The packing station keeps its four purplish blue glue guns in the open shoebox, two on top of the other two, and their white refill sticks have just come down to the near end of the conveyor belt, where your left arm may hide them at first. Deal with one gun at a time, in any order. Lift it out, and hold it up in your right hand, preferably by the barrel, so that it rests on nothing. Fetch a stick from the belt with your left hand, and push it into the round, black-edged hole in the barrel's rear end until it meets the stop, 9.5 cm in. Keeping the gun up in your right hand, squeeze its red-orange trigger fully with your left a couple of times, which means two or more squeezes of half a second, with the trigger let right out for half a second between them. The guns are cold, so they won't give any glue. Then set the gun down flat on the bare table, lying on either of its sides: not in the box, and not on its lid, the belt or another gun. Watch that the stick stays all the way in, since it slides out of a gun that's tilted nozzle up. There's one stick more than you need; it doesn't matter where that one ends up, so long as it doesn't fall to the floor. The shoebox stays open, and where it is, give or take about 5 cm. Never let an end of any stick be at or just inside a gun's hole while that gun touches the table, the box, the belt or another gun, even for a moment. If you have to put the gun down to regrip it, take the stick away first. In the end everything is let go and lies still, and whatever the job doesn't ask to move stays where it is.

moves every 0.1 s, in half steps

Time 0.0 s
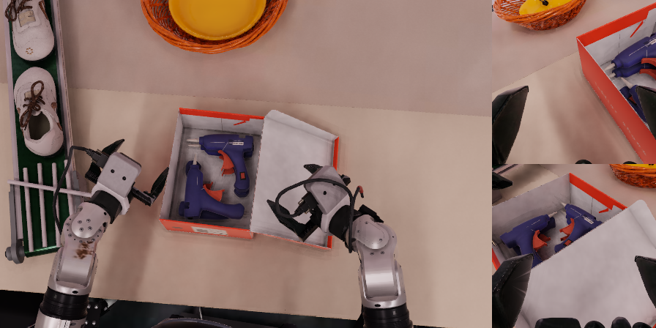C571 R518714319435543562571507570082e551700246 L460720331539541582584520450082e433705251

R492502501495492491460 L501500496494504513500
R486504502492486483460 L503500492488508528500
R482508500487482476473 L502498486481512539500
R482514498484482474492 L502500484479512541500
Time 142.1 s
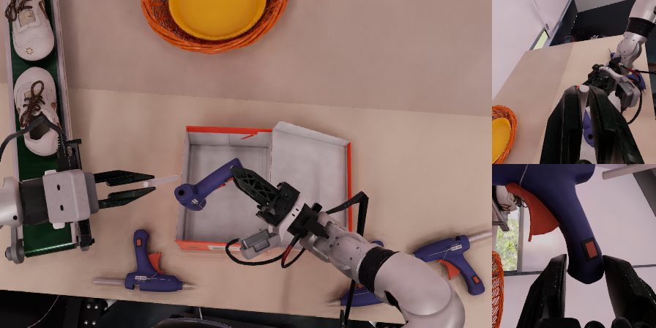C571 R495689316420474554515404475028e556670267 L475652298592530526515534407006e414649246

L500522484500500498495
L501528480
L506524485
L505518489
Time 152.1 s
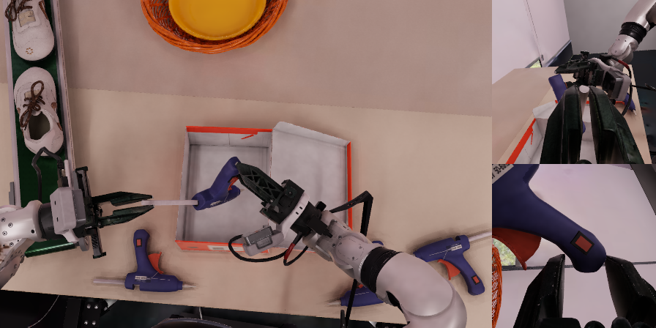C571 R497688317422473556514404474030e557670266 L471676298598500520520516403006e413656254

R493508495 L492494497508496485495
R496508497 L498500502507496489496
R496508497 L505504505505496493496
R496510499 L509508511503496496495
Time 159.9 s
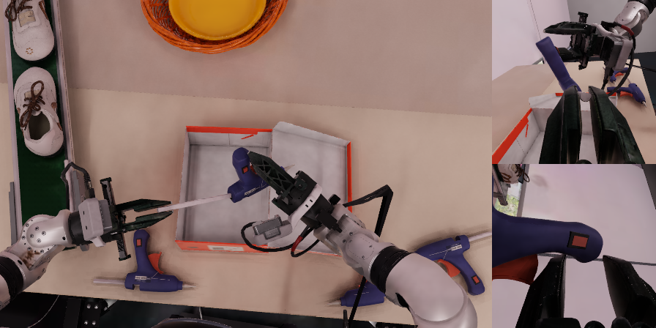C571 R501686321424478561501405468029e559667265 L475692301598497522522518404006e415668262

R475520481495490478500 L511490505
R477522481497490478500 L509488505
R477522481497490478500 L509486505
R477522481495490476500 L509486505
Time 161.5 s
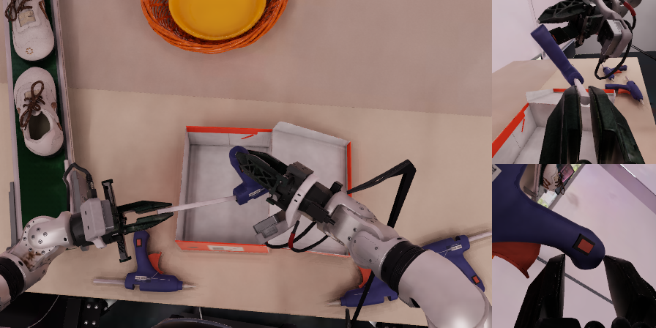C571 R499685320420509559461417460030e560655263 L475694301597499522522515404006e415669262

R485528482495492476500 L509478505507502493495
R487528481492494483500 L509476507507502493495
R487528481491494491500 L509476507507500493495
R488526483492494497500 L509476507507500493495
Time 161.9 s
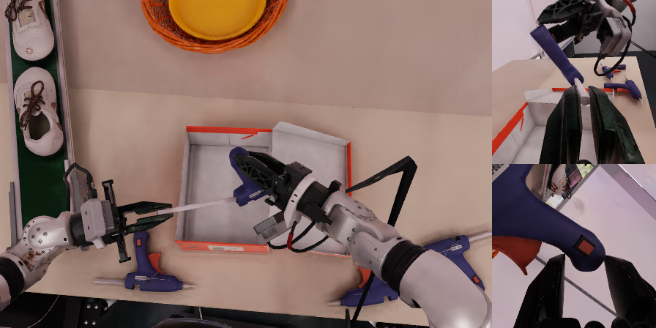C571 R499686320421515559455421459030e559653263 L475694300598499522521515403006e415669262

R488524483492494497500 L509474507507500493495
R488524483492494497500 L509474507507500493495
R488524483492494497500 L509474507509500493495
R488522485492494497500 L509474507509500493495
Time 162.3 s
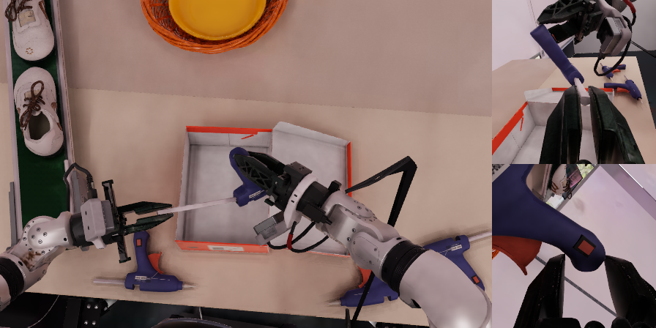C571 R499686320421515559454421459030e559653263 L475694300598499522521515403006e415669262

R488522485492494497500 L509474507509500493495
R488522483492494497500 L509474507509500493495
R488522483492494499500 L509474507509500493495
R488522483492494499500 L509474507509500493495
R488522485492492499500 L509474507509500493495
R488522483492492499500 L509474507509500493495
R488522483493492491505 L509474507507500493495
R485522482494492485505 L509474507507500493495
R485524482495492480505 L509474507507500493495
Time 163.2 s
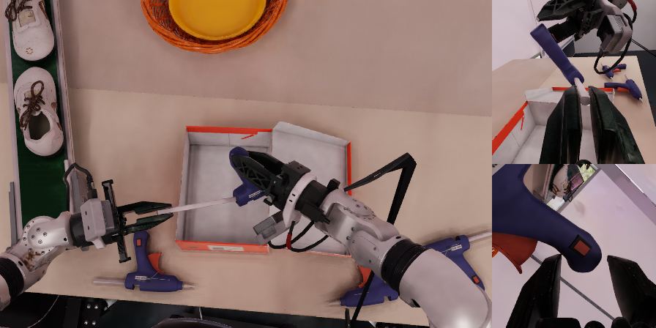C571 R498686320421518558451423458037e559652263 L475694301598500522522515403006e415668262

R487524481495494480500 L511474507509500493495
R488522483495494480500 L509474507509500493495
R488522483495494478500 L509472507509500493495
R488524483495494478500 L509474507509500491495
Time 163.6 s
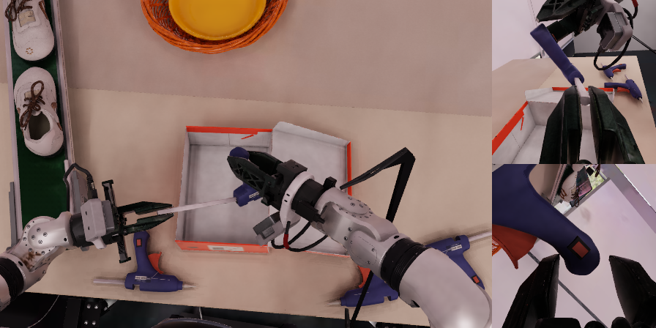C571 R497686319423526559443430457039e559650262 L475694300598500522522515403006e415668262

R490524483495494480500 L509474507509500493495
R490524483495492480500 L509474507509500493495
R490524483495492480500 L509474507509500493495
R490524485495492480500 L509472509507500493495
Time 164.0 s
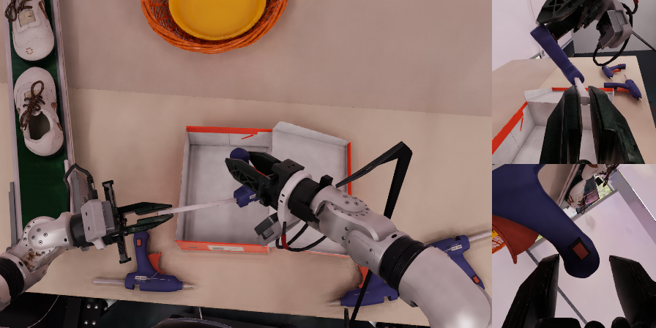C571 R497686319426534558436438455039e558647262 L475694300598500522521515403006e415669262

R490524485495494480500 L509474509507500493495
R490524487495494480500 L509474509507500493495
R490522487496494482500 L509472509509500491495
R490522487498494482500 L509472509509500491495
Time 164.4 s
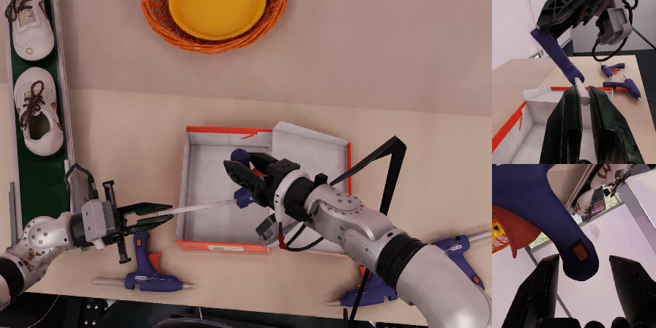C571 R497687319429541558430446453040e557645262 L476694300598500521521514403006e415669262

R490520487498494482500 L509472509509500491495
R490520487498494482500 L507472509509498491495
R491520489498494482500 L508472511509498491495
R491520489498494482500 L508472511509498491495
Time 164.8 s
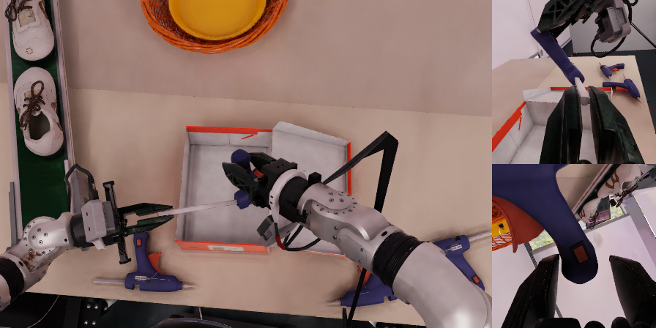C571 R497688318434548558425455451040e555643263 L476694300598500521521514403006e415669262

R491520489498496482500 L508472511509498491495
R492518489496496482500 L508472511509498491495
R492518489496496484500 L508470511509498493495
R492518489498496484500 L508470511509498493495
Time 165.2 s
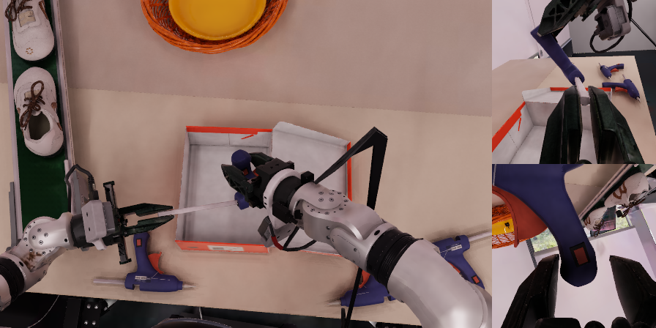C571 R497688318439554558421464450040e554641263 L476694300598500521520514403006e415669262

R491518491498496484500 L508472511509498493495
R491518491498494482500 L508472511509498491495
R491518491498494484500 L508472511509498491495
R491516491498494484500 L508470513509498491495
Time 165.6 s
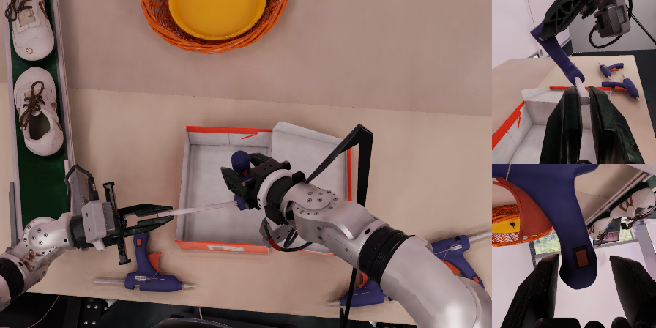C571 R497689318445560558418475448040e552639264 L476695300598500521520514403006e415669262

R491514493498496486500 L508470513509498491495
R491514493497496490500 L508470513509498491495
R491512493 L508470513509498491495
R489510493 L508468513509498491495
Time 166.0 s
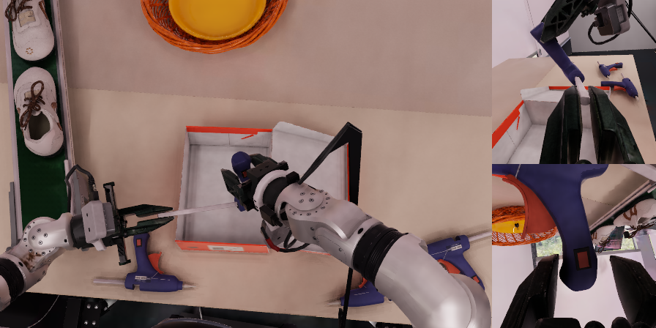C571 R497690318449564558417481448040e550638264 L476695299598500520520514403006e415669262

R489508495497498504500 L508468515509496491495
R489508495497498504500 L508468515509496491495
R489508495497498504500 L508468515511496491495
R489508495497498504500 L508468515511496491495
R489508495497498504500 L508468515511496491495
R489508495497498504500 L508468513509498491495
R489508495497498504500 L508468513509498491495
R489508495497498504500 L508468513509498491495
R489508495497498504500 L508468515511496491495
R489508495497498504500 L508468515511496491495
R492508497497498504495 L508468513511496491495
R494508499497498504505 L508468513511498491495
R496510499497498504490 L508468513509498491495
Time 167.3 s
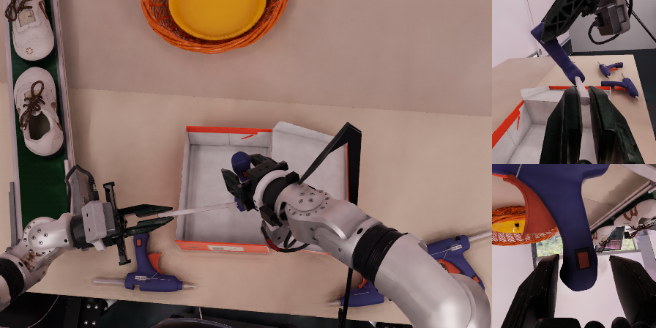C571 R497690318449564558417482448039e550638264 L476695299598501520520514403006e415669262

R498510500497498504490 L508468513509498491495
R496510499495498505463 L508468513509498491495
R494508499495498507466 L508468515511496491495
R489508495495496507473 L508468515511496491495
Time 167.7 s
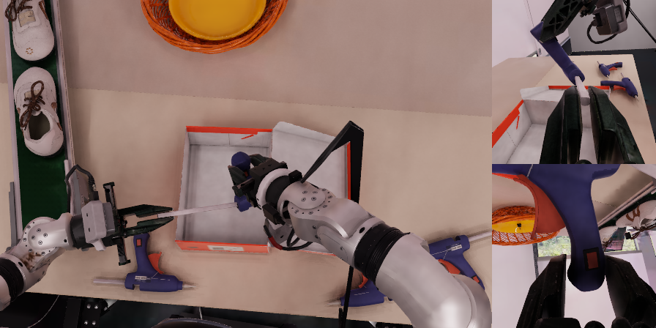C571 R499690318450564558416482448028e550638264 L475695299598501520520514403006e415669262

R489508495495496507473 L510468515511496491495
R489508495495496507473 L510468515511498491495
R489508493495498507490 L510468513509498491495
R489508493495498507490 L508468513509498491495
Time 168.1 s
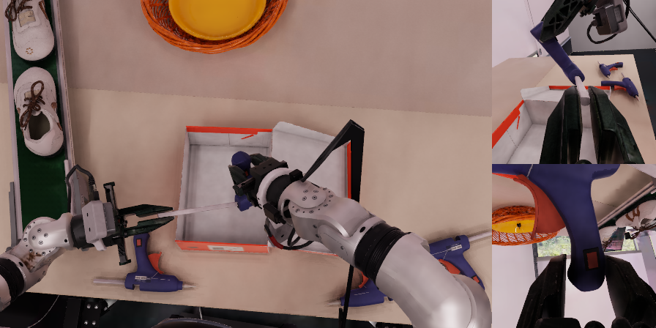C571 R499690318450564558417482448028e550638264 L476695299598501520520514403006e415669262

R489508493497498506490 L508468513509498491495
R489508493495498507490 L508468513511498491495
R489508493497498506490 L508468515511496491495
R487508496497498506490 L508466515511496491495
R487508496497498506490 L508466515511496491495
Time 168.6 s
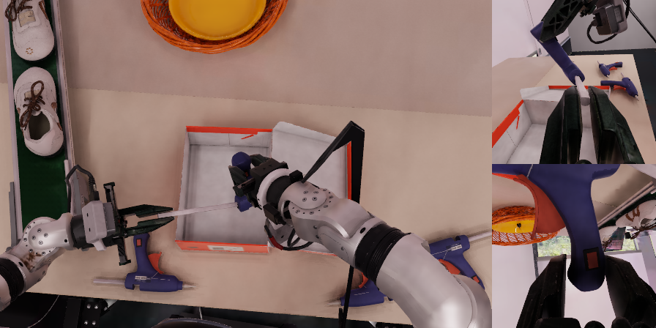C571 R499690318450564558417482448028e550638264 L476695299598501520520514403006e415669262

R487508496495498505490 L508466515511496491495
R489506495495498505490 L508466513511498491495
R489508495495498505490 L508466513509498491495
R489508493495498507490 L508468513509498491495
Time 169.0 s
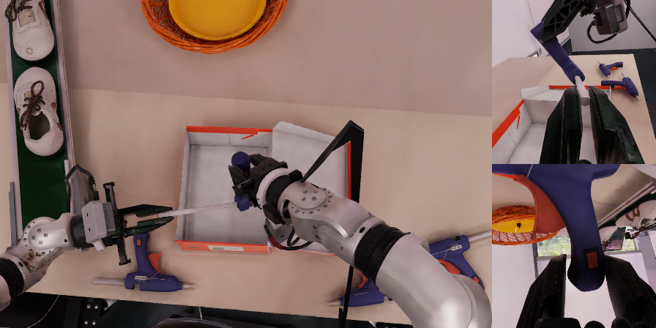C571 R499690318450564558417482448028e550638264 L475695299598501520520514403006e415669262

R489508495495498507490 L508466513509498491495
R489508495495498507490 L508466513511498489495
R494506497497498504490 L505476509507498493495
R498504498498500502490 L503486506503498496495
R500502500 L500492502502500498495
R502502502500500500490 L498496500500500500495
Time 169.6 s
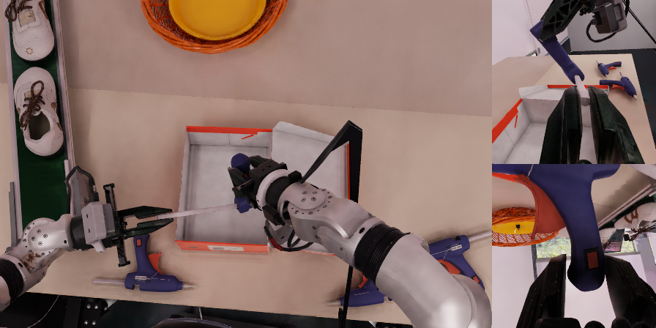C571 R498691317450565557417482447028e550638264 L475696299598501519519513403006e415669261

R503496506501504504490 L494488503
R505492509499506508490 L493480505
R508488513497510510490 L495476507
R510484517498514512490 L497472510503496496495
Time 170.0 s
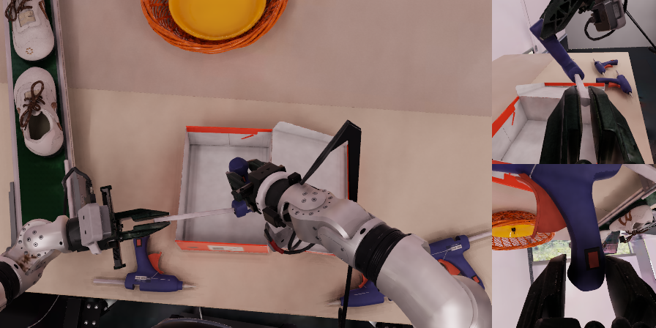C571 R498690316448566555418480446028e550637263 L474695298598503518518512402006e415667261

R513480521498518514490 L498468512505496495495
R515478522496518517490 L498464512505496495495
R515476524496520517490 L498462512505496495495
R515476522494520517490 L498462512505496495495
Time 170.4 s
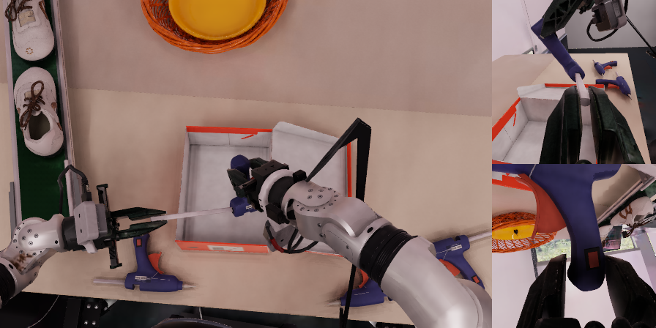C571 R498688316447565554417474450028e551637262 L473693298598503518518512402006e414665260

R517476524494522517490 L498460512505496495495
R517476524494522517490 L500460514507496495495
R520476526494522517490 L500458514507496495495
R520478526494522517490 L500458514507496495495
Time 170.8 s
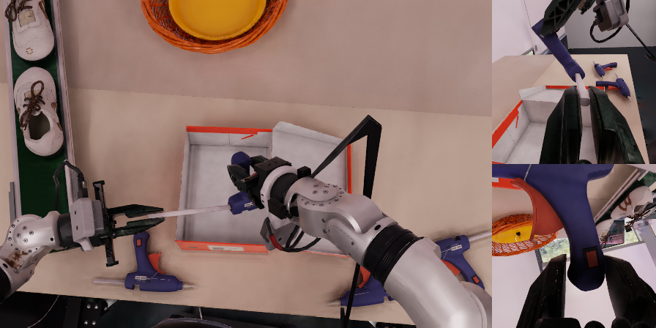C571 R498685316445564554417466456028e552636261 L473690298598504518518512402006e414663258

R521478525496522517490 L498458512507496495495
R523480525496524517490 L498460512507496493495
R523482525496524515490 L497460510507496493495
R523484525496524513490 L499460510507496493495
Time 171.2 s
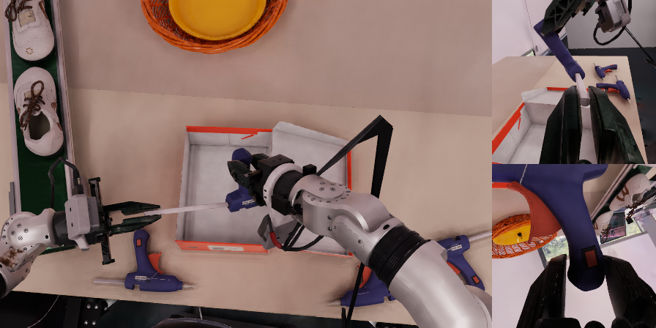C571 R498683316443562555418459461028e552636261 L472687298598504519518511402006e414661257

R526486527495522511490 L499462510507496495495
R528488527495522511490 L501464510507496495495
R525492525497520508490 L501468510507498495495
R525494525499518506490 L501472510509498493495
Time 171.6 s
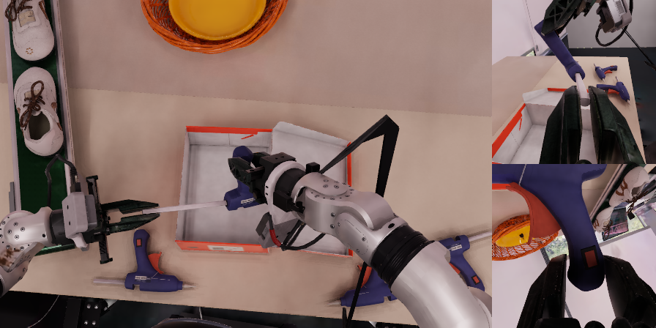C571 R498681317443561555418455465028e553636260 L472685298598505519518510402006e413660256

R523496525501516504490 L501474510509498493495
R525496525501516504490 L501474510509496493495
R523496525503516504490 L501476510509496495495
R523496525503516504490 L501476510509496495495
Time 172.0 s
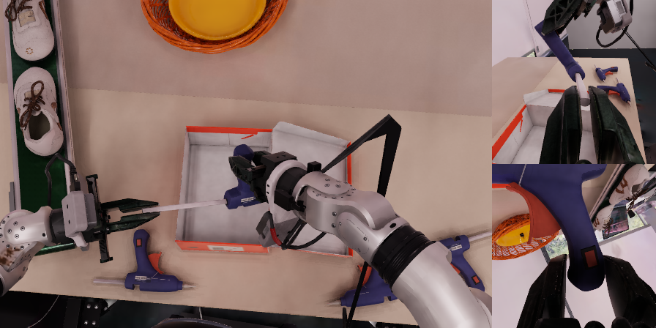C571 R499680317443560556418454466028e553636260 L472684299598504520519511402006e413660257

R523500521500514502490 L501478508507498495495
R520504514500510498490 L501484504505500495495
R517508510499508496490 L500488500
R515510506499506496490 L500492500
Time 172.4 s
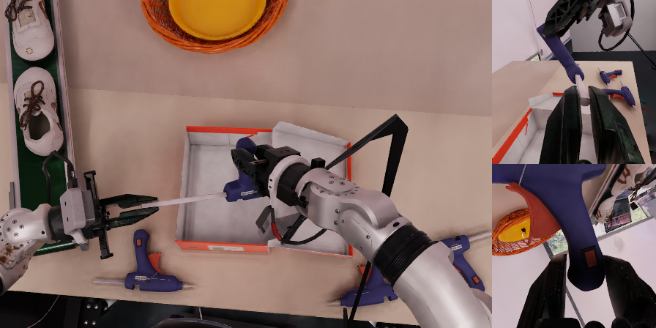C571 R500679319443559558418452468028e553636260 L472683300598502521521512403006e413659257

R510510503 L500494500
R508506501
R504504499
hold
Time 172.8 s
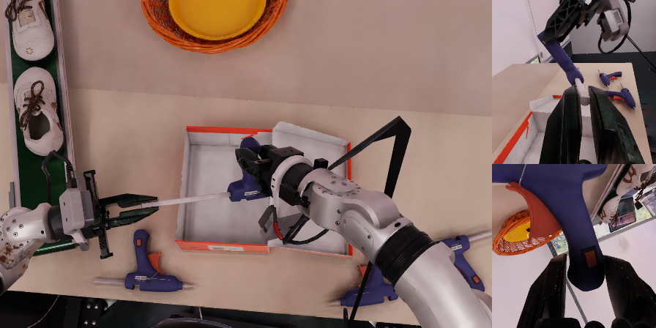C571 R501680320445559559417453470028e553637260 L472682300598501520520513403006e413659257

hold
hold
L498506498501498496495
L497512496505496491495
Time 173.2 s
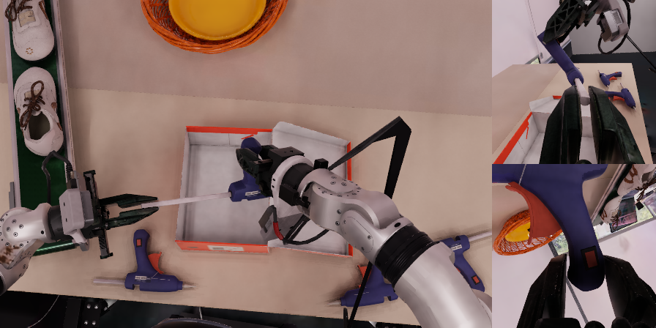C571 R501680320445560559417453470028e553637260 L472682300598500520520514403006e413660257

L497516492506496487495
L495516493506496487495
L497514492505496489495
L499512494503496494495
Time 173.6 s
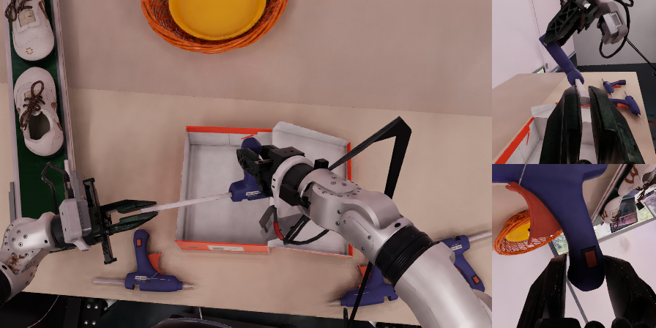C571 R501680320446560559417454470028e553637260 L472684299597491523524515404006e414664258

L504510497
L508510501
L512510502
L514512502
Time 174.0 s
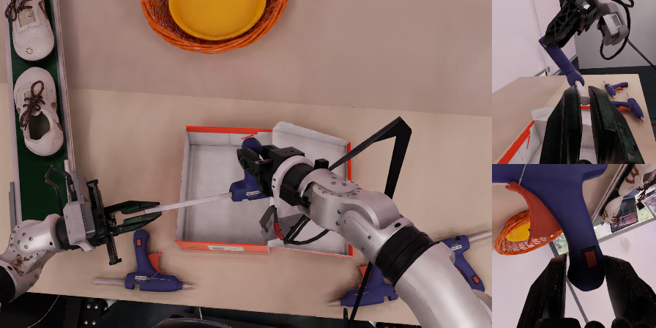C571 R501680320446560559416454470028e553637260 L473685299597489523525516404006e414665259

L512512502
L512512502
L515512504
L515512504
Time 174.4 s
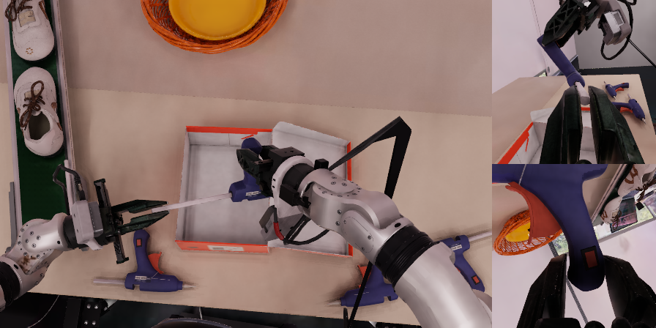C571 R501680320446560559417454470028e553637260 L475685299597489523525516404006e414666260

L508510503
L504508499
L502508500
L502508500
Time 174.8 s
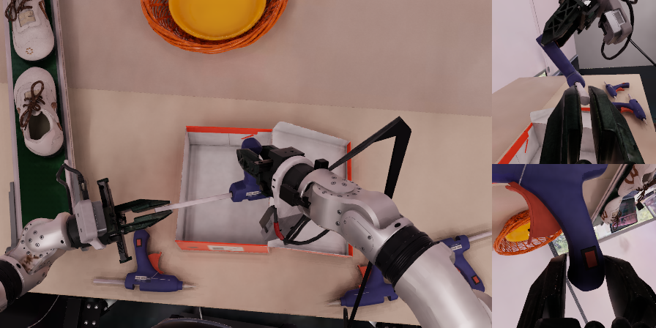C571 R501680320446560559417454470028e553637260 L476686300597489523525516404006e415667261

L500508500
L500508500
L500508500
L500508500
L500506500
L500506500
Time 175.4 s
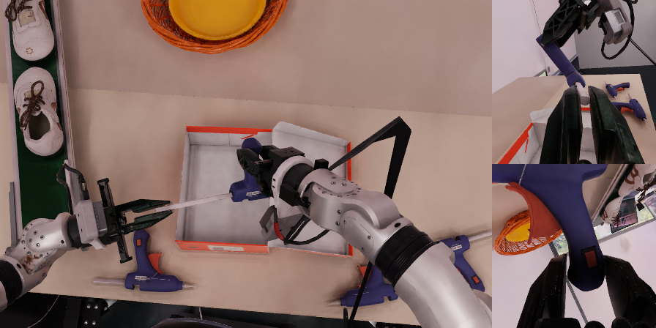C571 R501681320446560559416454470028e553637260 L476686300597489523525516404006e415667261

L500506500
L500504500
L500504500
L500504500
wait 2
L500506502500502498495
L501508504501504494495
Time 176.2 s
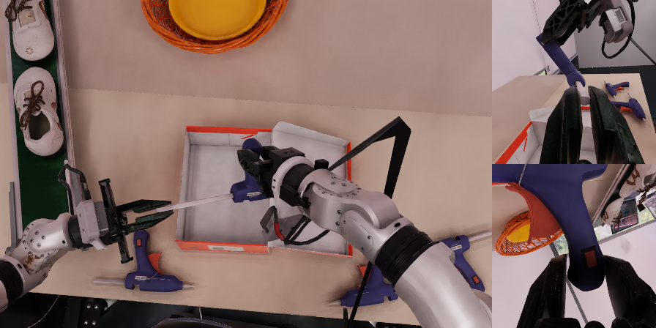C571 R501681319446560558416454470028e553637260 L477687300597489523524515404006e415667261

L507508505501504494495
R501498504 L509504507501502494495
R503498504 L515502506
R503498504 L521504507
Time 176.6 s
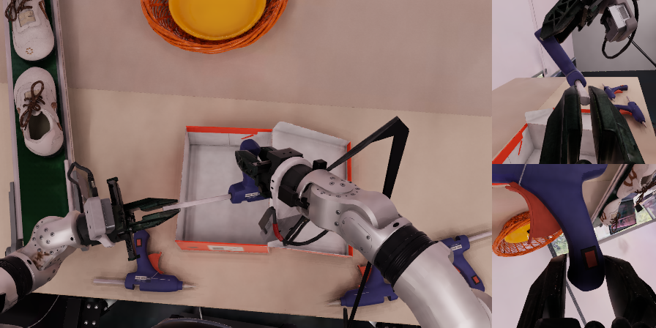C571 R501681319446560558416454470028e553637260 L479689301597486522524513404006e416670263

R503498504 L523504505
L523502505
L519502504
L512500502
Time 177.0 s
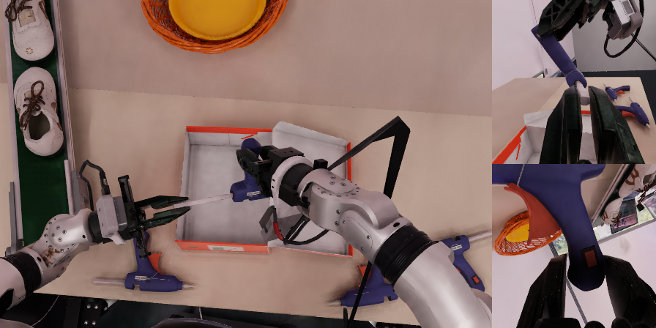C571 R501681320446560559416454470028e553637260 L482690302597486522524514404006e417672265

L512500502
L514500502
L519500504
R496498497 L514500502
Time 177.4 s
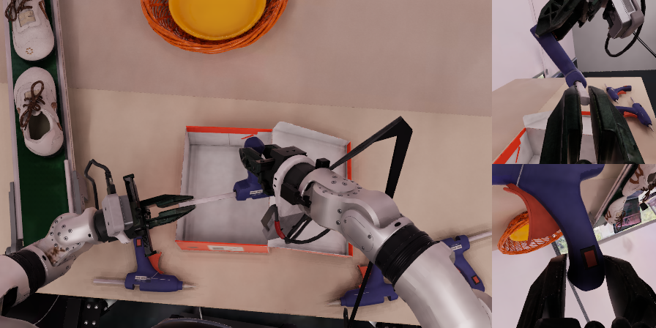C571 R503681320448561560415455471028e553637260 L484690303596486522524514404006e418673266

R493498495 L510498501
R491498495 L506498499
R489498493 L506498499
R491498495 L506498499
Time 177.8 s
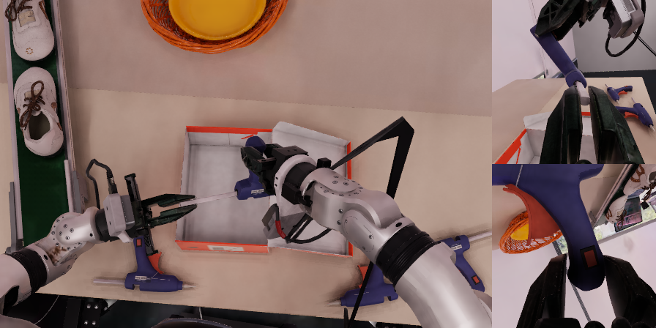C571 R503681320447560560416455471028e553637260 L484690303596486522524515404006e418673266

R491498495 L506498499
R494500497 L506496499
R508502503 L502492498
R509502505 L500492498
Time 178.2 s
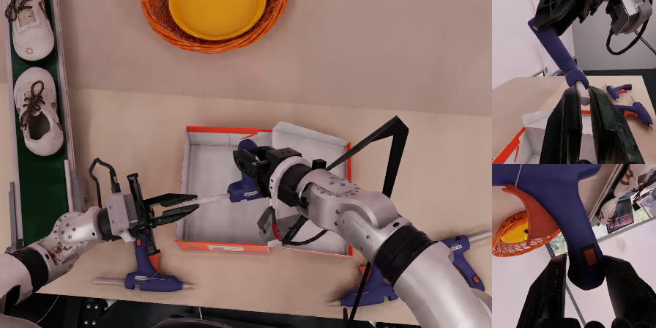C571 R500680319444559558418453469028e553637260 L485691303597487522524514404006e418674266

R509504505 L500494498
R509504505 L500496498
R508504503 L500496500
R508504503 L500496500
R506504503 L500496500
R506502503 L500496500
R504502501
R504502501
R504502501
R504502501
R504502501
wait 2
L508502501
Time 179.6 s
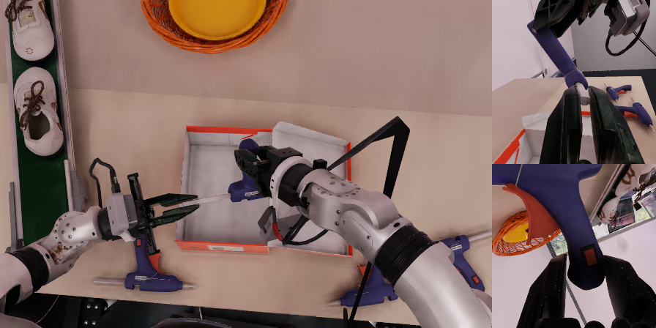C571 R501680319445559559417453469028e553637260 L485690303597486522524515404006e418674266

L513504504
L517506506
R496500499 L517506506
R491500495 L517508506
